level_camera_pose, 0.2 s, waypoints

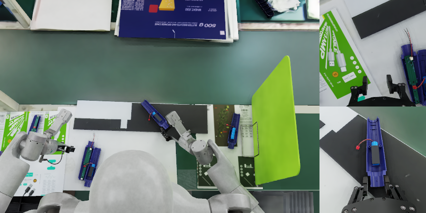R 45 1258 342, -50 66 56, 75 1 66, 32. L -377 1211 249, 11 97 21, 93 -3 -37, 39. Camera 1277, 1 94 33, 100 -1 0
R511814336450566556575501566032 L406803312511597521593497463039

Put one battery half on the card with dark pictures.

R511815336450566556575501566000 L421801311516594531597491478039
